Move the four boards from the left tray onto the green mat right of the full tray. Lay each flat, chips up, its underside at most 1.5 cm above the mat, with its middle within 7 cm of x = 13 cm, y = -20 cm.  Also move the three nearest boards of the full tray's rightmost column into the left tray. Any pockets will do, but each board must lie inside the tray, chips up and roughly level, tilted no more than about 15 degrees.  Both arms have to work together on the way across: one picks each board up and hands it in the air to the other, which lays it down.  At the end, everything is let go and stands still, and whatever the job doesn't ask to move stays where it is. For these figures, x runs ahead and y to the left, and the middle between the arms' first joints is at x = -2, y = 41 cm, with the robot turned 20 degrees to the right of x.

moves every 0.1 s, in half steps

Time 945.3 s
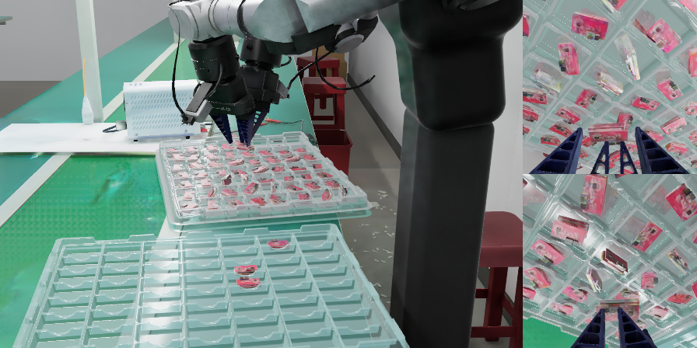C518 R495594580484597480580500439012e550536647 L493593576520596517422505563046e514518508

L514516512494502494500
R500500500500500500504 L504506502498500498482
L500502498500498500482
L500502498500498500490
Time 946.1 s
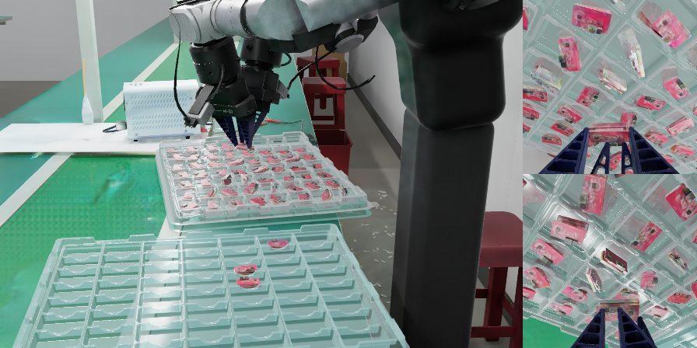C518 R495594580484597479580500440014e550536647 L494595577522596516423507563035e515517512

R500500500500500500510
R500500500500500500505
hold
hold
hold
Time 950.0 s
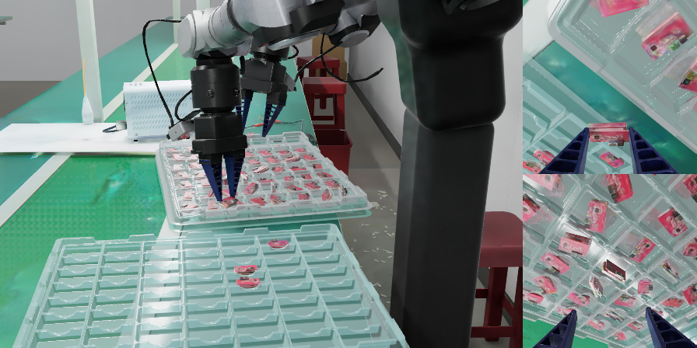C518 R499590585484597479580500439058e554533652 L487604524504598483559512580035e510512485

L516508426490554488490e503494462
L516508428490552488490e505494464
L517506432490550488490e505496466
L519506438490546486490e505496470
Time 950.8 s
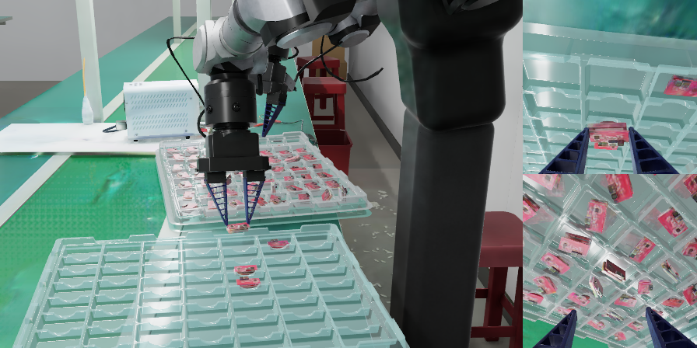C518 R499590585484597479580500439058e554533652 L493606498504594467597503523035e512510472

L511502468496522492490e504496484
L512502478498516494490e504498488
L508500488498508496490e502500494
L504500496e500502498
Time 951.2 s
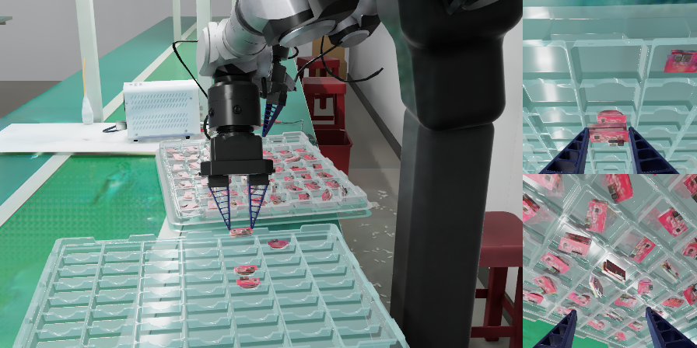C518 R499590585484597479580500439058e554533652 L495606494505594465599500514035e513509470

hold
hold
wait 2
L502528500
L502552500
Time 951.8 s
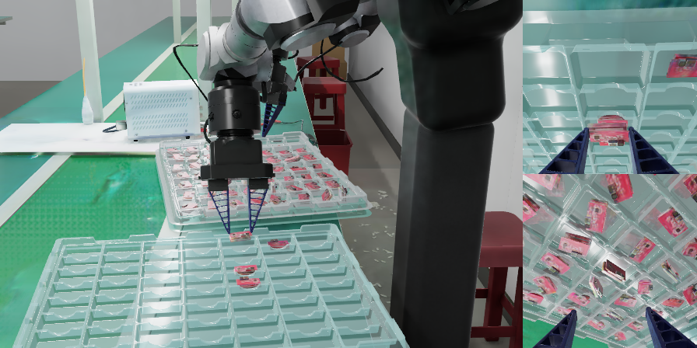C518 R499590585484597479580500439058e554533652 L494608494504594465599501514035e513510470

L506554498
L502532496
L500522498
L500522498
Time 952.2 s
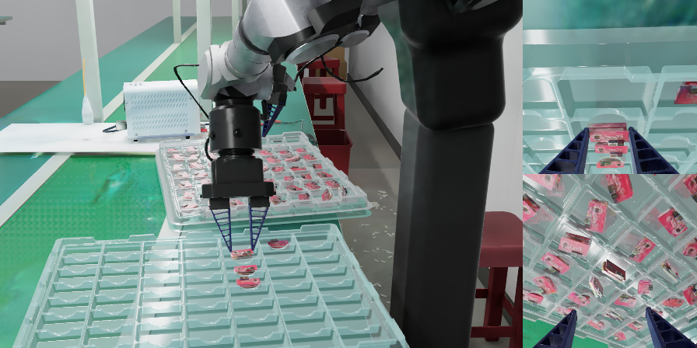C518 R499590585484597479580500439058e554533652 L495616494505594465599500514035e514515472

L502516500500500500514
L502506498500500500505
hold
hold
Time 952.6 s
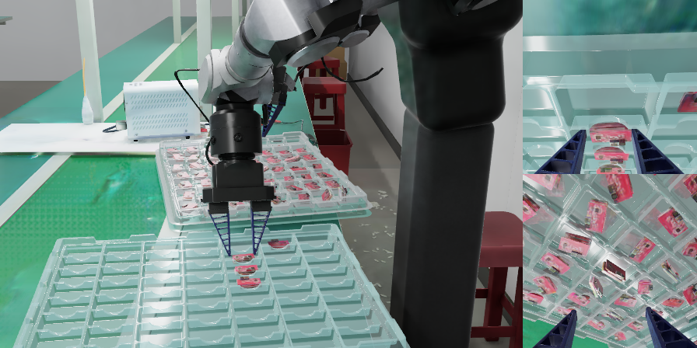C518 R499590585484597479580500439058e554533652 L495618494505594465599500514040e514516473

hold
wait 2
L500476500
L500452500
L496462504
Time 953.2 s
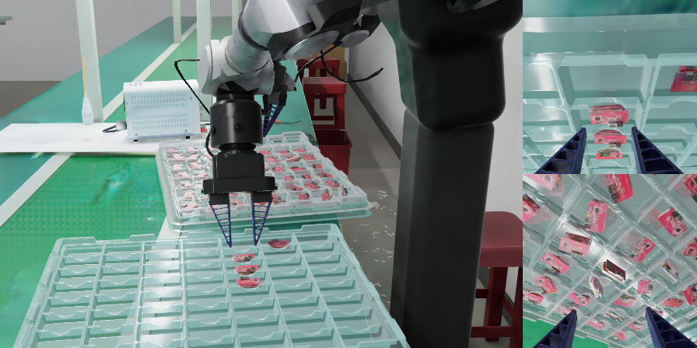C518 R499590585484597479580500439058e554533652 L495613493505594465599500513040e514513471

L498488504
hold
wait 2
L516498518502500500500e500502500
L555496553510500502500e504508498
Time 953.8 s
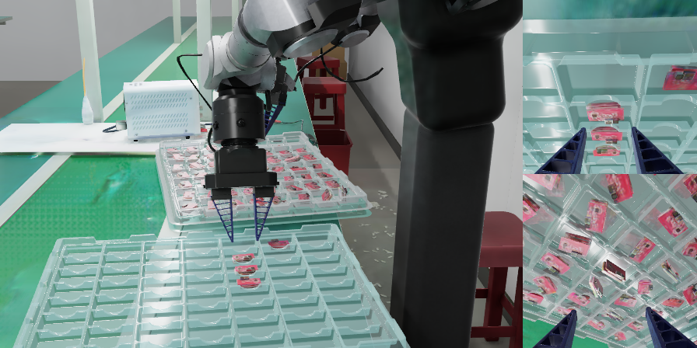C518 R499590585484597479580500439058e554533652 L498612496504594466599501514040e514513471

L586490580518502502500e506514494
L577488566516504500500e506512496
L535492529508502500500e502506498
L506498506
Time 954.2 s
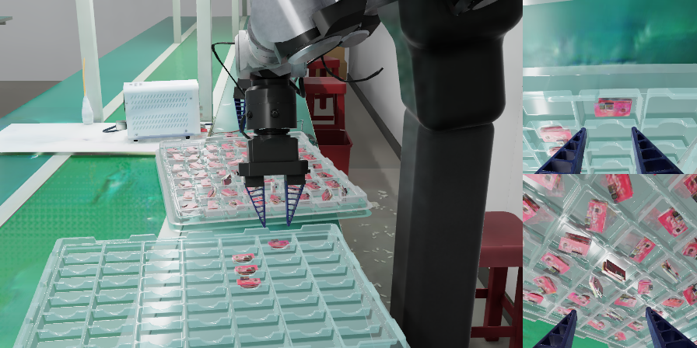C518 R499590585484597479580500439058e554533652 L510610507504597474599500513040e515515470

hold
hold
hold
L498512500498502500480
L498526500498504500480
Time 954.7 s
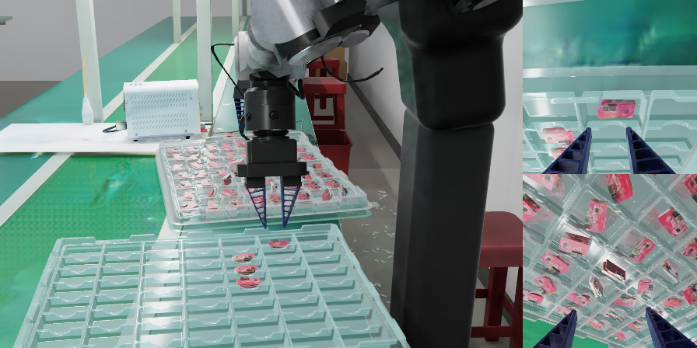C518 R499590585484597479580500439058e554533652 L509612507503597474599500513026e515516470

L502530498498504500489
L502528498
L502522500
L502514500
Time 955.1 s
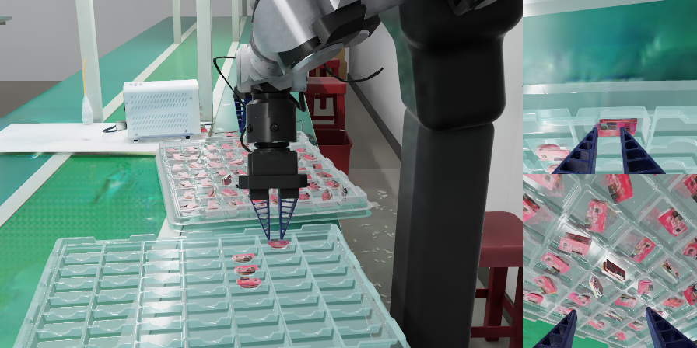C518 R499590585484597479580500439058e554533652 L509616507503596473599501512021e515518472

L500508500500500500486
L500504500500500500486
L500504500500500500493
L500504500500500500495
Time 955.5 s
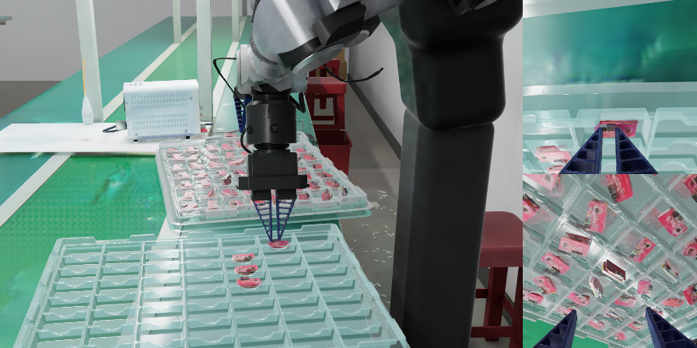C518 R499590585484597479580500439058e554533652 L509617507502596473599501512013e515518472

L500504500500500500495
L500504500500500500495
L500476500
L502450500
L498432502
L498432502
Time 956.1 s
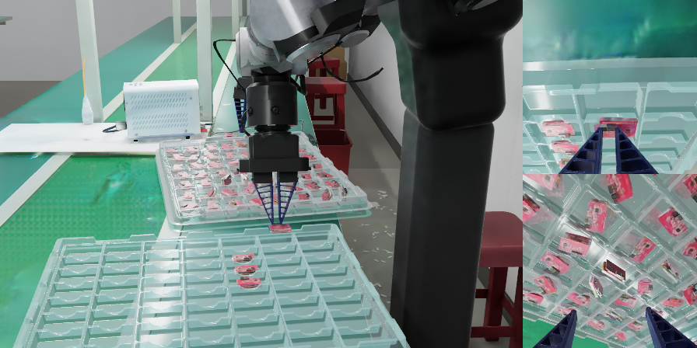C518 R499590585484597479580500439058e554533652 L510609506503596473599500512013e514514470

L496460502
L498488502
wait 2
L500500504e500500500
L494500510502494502490e498502504
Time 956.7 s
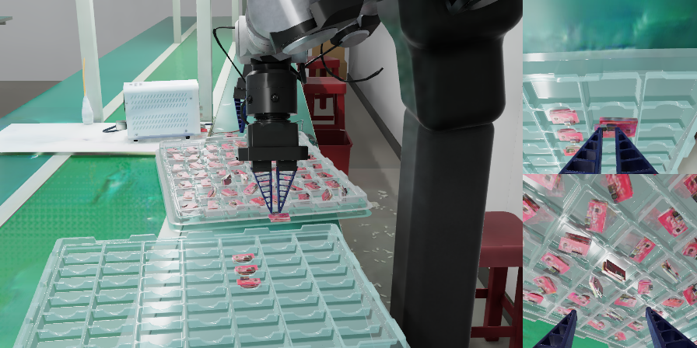C518 R499590585484597479580500439058e554533652 L509604507502596473599501512013e514511470

L488500520504484506490e498502508
L483498530506476508490e496504512
L479498540508472510490e496508518
L473498549508464512490e497510524
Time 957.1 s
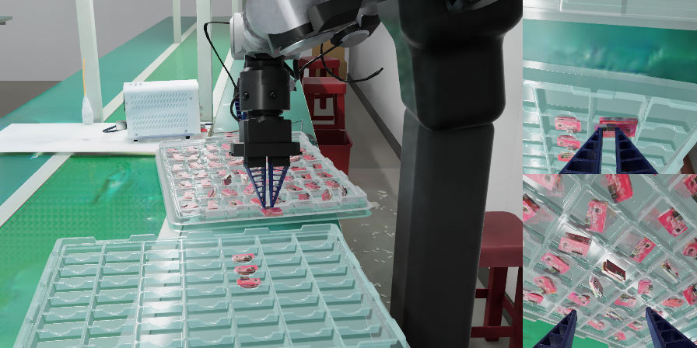C518 R499590585484597479580500439058e554533652 L506603512501597477596506528013e513512472

L471498557510458512490e495512528
L469494563510452512490e495510530
L469492567512448510490e497512534
L470492573514444510490e497512534
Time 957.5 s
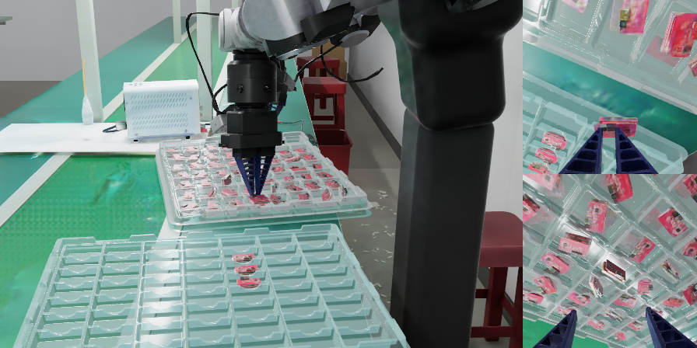C518 R499590585484597479580500439058e554533652 L499602527499599486576510564013e512515479

L470490575514440508490e499512536
L474490577514438506490e499514538
L476488577514434504490e501512538
L480488576514432502490e501512538
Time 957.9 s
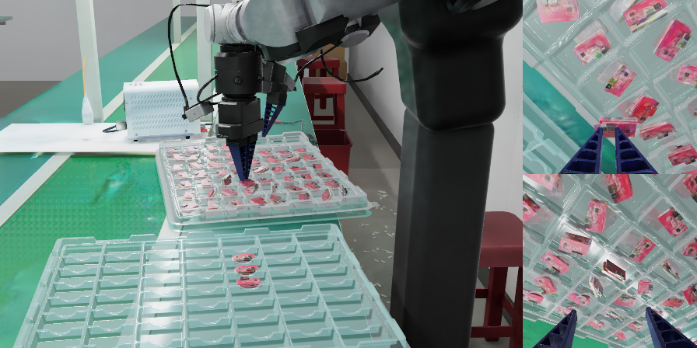C518 R499590585484597479580500439058e554533652 L494600542499600495538505592013e512518487

L482486574514432498490e503512538
L484486572514434496490e503512538
L487486570514434492490e505510538
L491488568512434490490e505510538
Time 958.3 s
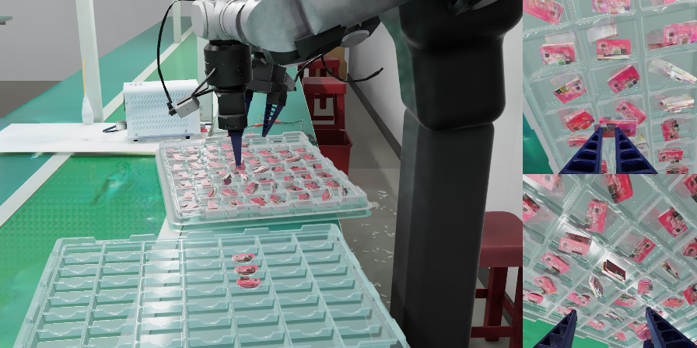C518 R499590585484597479580500439058e554533652 L491597557503600505489495599013e513520495

L495488562510436488490e507510536
L497490558510440486490e507508534
L499492552508444486490e507508532
L503492546506450484490e507506530
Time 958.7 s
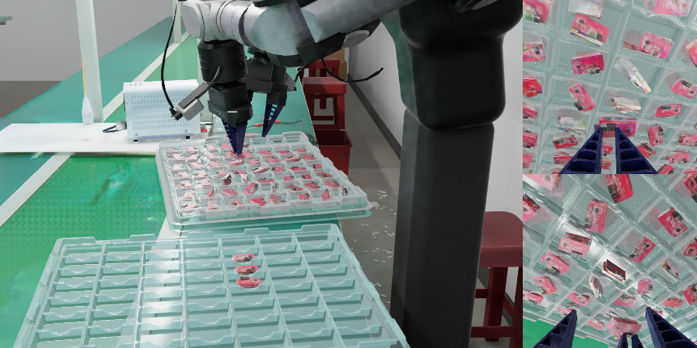C518 R499590585484597479580500439058e554533652 L491595568508599513451493587013e514521501

L505494542506454484490e507506528
L505496536504460486490e507504524
L507496532502466486490e506504522
L507496524502474488490e504502518
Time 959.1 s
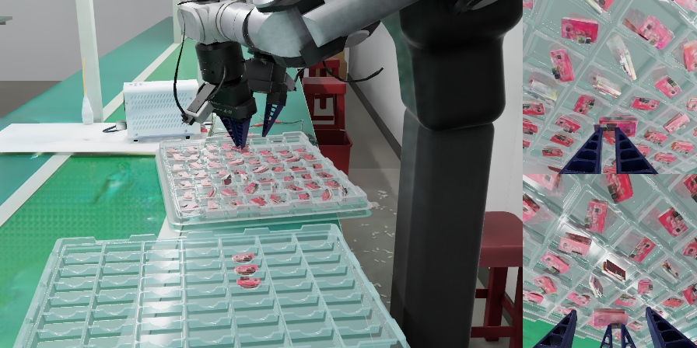C518 R499590585484597479580500439058e554533652 L493594576515597519425498567013e516522506

L502496516502482492490e504502510
L502498510500488496490e502502506
L502500506e502500504
hold
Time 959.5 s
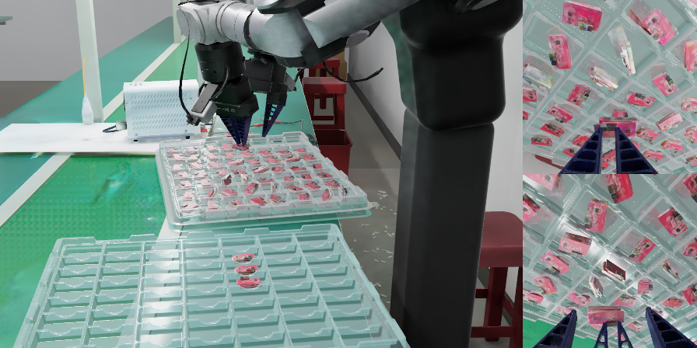C518 R499590585484597479580500439058e554533652 L493594578516597520421500561013e516523508

hold
hold
hold
R486514488500500502488
R474528479502500502488
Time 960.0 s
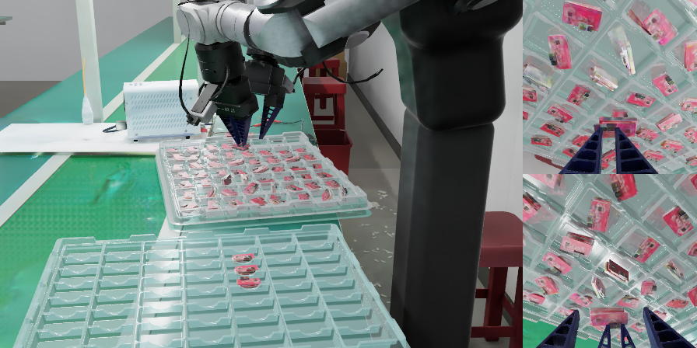C518 R497592584483597480579501439051e554534651 L493594578516597520421500561013e516523508

R473528473500500502493
R482516482
R494506492500500500481 Le494490494
R496500496500498500481 Le494490494
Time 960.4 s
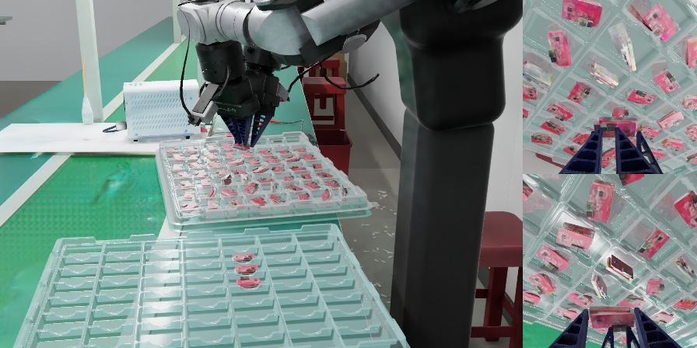C518 R495595582483597480579502439037e551536648 L494594578516596521421500561013e516522508

R498500498500498500489 L496500496
R498500498500500500494 L498502496
R498500498500500500494 L498502496
R500500498500500500494 L498500496
R500500498500500500504 L498500496500500500514
L498500496500500500510
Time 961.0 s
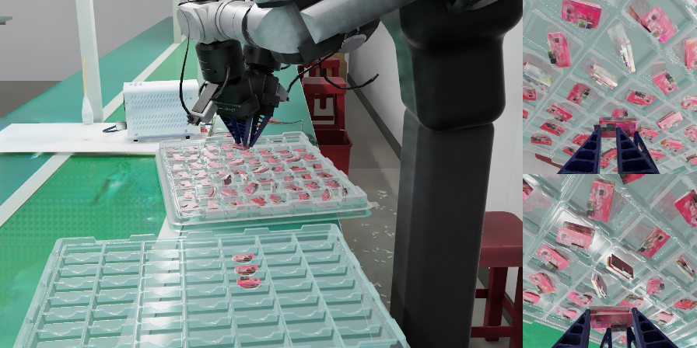C518 R494595582483597480579502439035e551536648 L493594578516597520421500561018e515521507

L498500496500500500507
hold
hold
hold
L494496490500500500535
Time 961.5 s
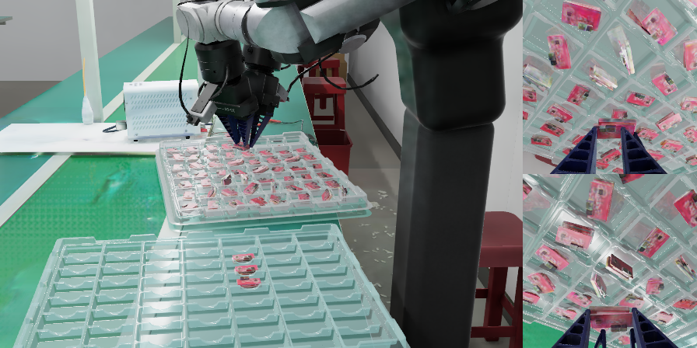C518 R494595581483597480579502439035e551537648 L493594578516597520421500561022e515521507

L488492484500500500535
L488490484500500500523
L490490488500500500505
L492492490
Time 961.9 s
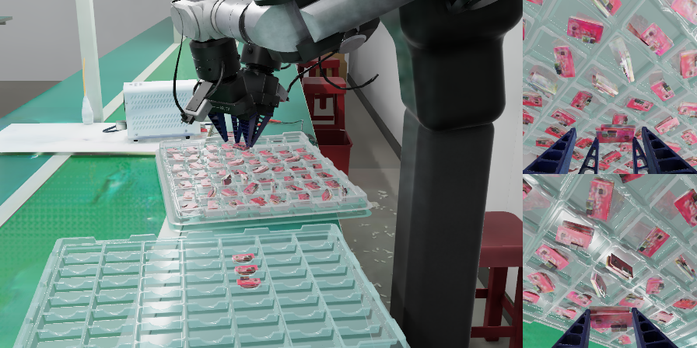C518 R494595581483597480579502439035e551537648 L491592574516597520421500561057e514520505

L494494492e492484490
L494494494e490482490
L490494490
L492494492
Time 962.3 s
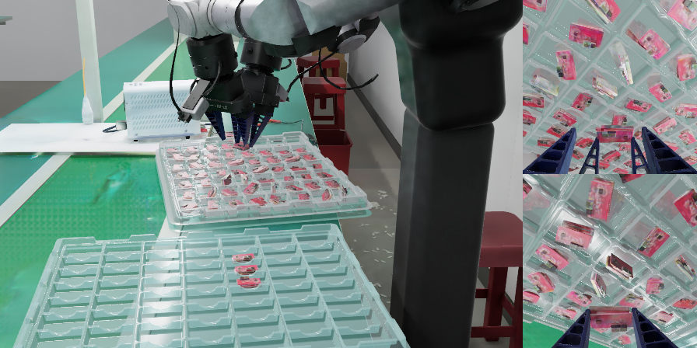C518 R494595581483597480579502439035e551537648 L489591573516597520421500561057e513518503

L494496494
hold
hold
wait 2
R494502510500504500500e504500502
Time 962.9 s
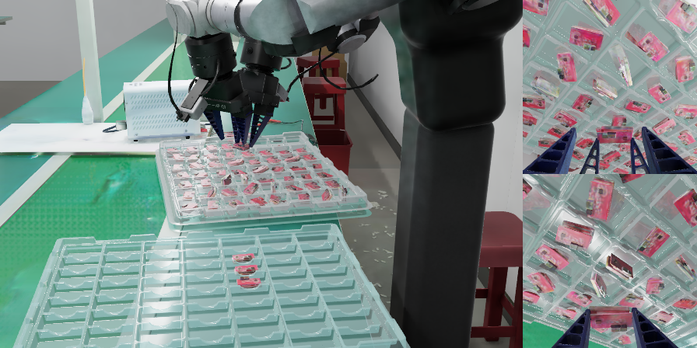C518 R494595581483597480579502439035e551537648 L489591573516597520421500561057e513518503

R485506536498516498500e516500508
R474516575496532496500e534502517
R468524617496546494500e550500523
R471530653496556492500e563498527
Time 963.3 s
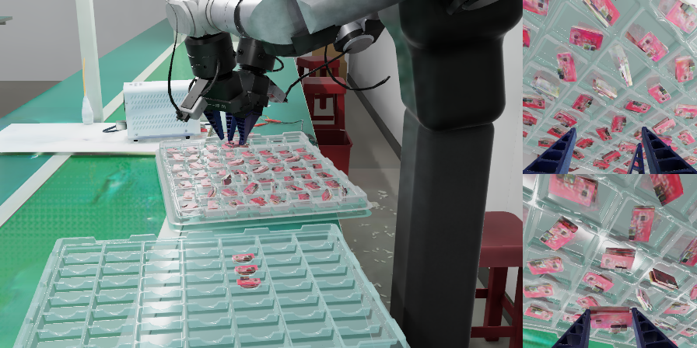C518 R488598598481596482562498421035e559537651 L489591573516597520421500561057e513518503

R482532684498564492500e571494529
R498530710500568494500e577488530
R519522724502570496500e579482528
R539514723504566498500e577478524
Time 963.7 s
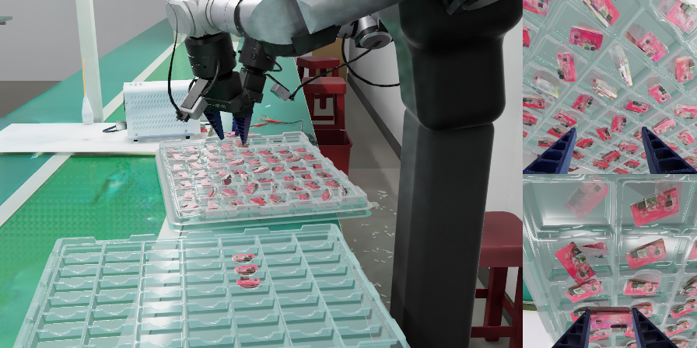C518 R489603640477597492519496402035e573534656 L489591573516597520421500561057e513518503

R550504707506558500500e568476521
R556496679508550500500e556476517
R549492637506538500500e542480511
R534494583504522500500e526486507
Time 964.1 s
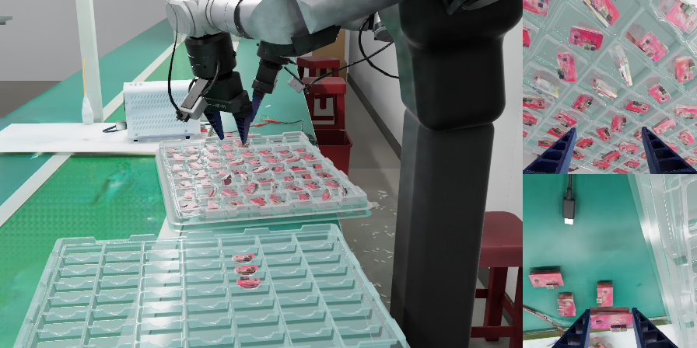C518 R498603672477597503487500401035e583531659 L489591573516597520421500561057e513518503

R515496536502508500500e512494504
R504498508
hold
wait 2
R502524502
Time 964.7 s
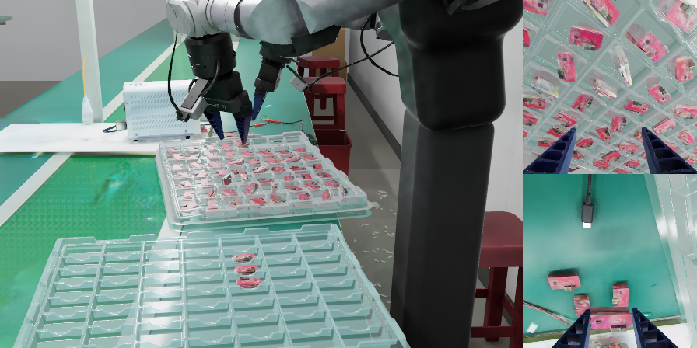C518 R499603675476597504485500401035e584531659 L489591573516597520421500561057e513518503

R500550500
R502566496
R500564498
R500548498
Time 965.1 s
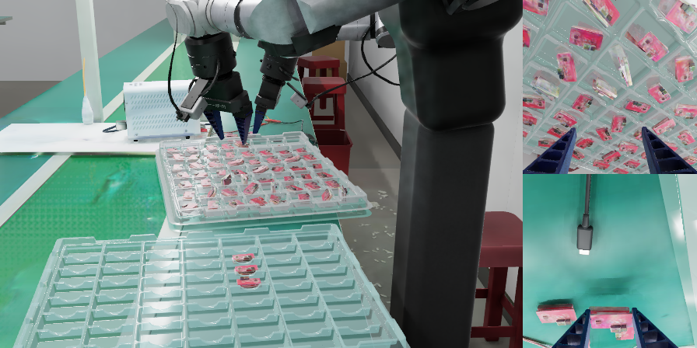C518 R500615675477597504485500401035e583534656 L489591573516597520421500561057e513518503

R500532498
R496512500500500502514
R498504498500500500508
hold
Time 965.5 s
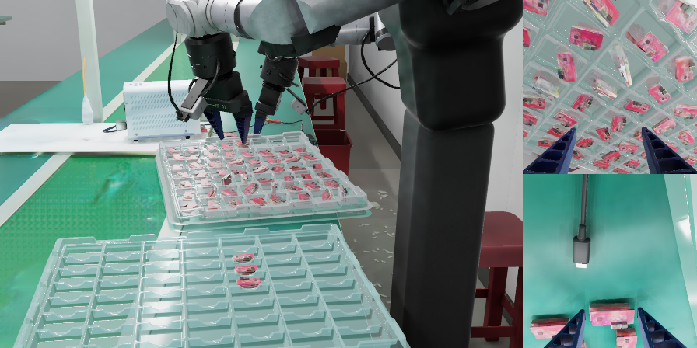C518 R500618675477597504485500401044e583536656 L489591573516597520421500561057e513518503

hold
hold
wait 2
R500466500
R500430500
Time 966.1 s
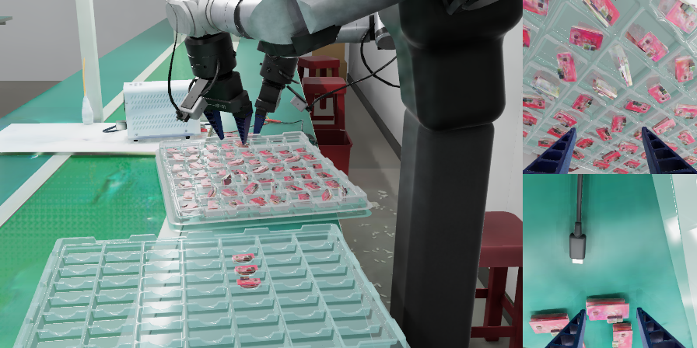C518 R500614674477597503485500401043e583534656 L489591573516597520421500561057e513518503

R496424504502498502517
R500438502502498502517
R502446502500500500510
R500444502
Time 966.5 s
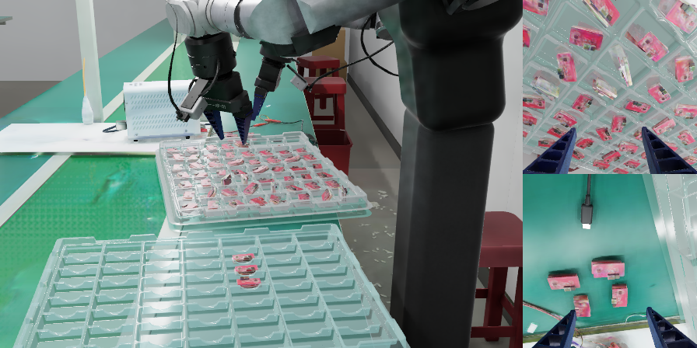C518 R499601674477597504485500401059e584530660 L489591573516597520421500561057e513518503

R500466502
R500488502
hold
hold
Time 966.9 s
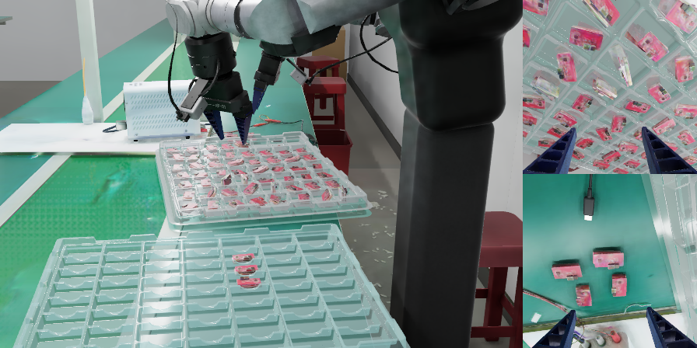C518 R499598675477597504485500401059e585528661 L489591573516597520421500561057e513518503

hold
hold
hold
hold
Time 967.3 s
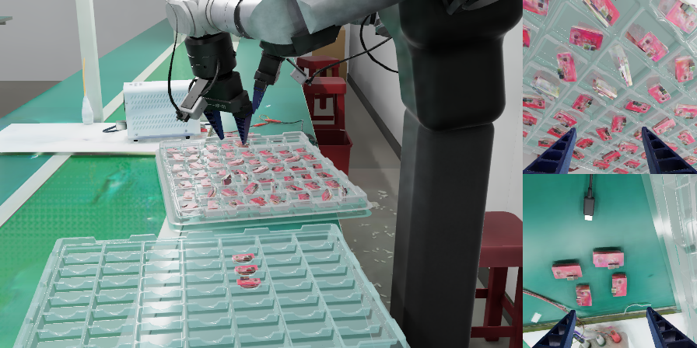C518 R499598675477597504485500401059e585528661 L489591573516597520421500561057e513518503

hold
hold
hold
hold
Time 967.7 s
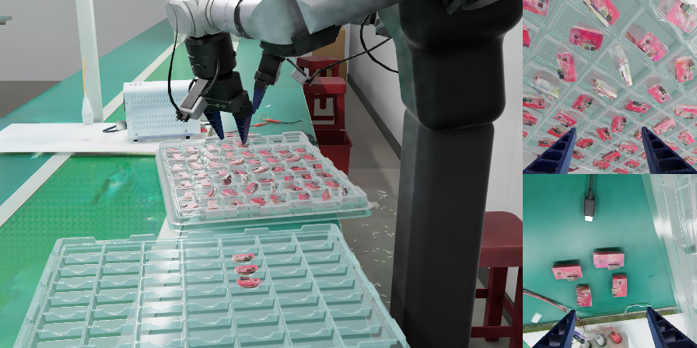C518 R499598675477597504485500401059e585528661 L489591573516597520421500561057e513518503

hold
hold
hold
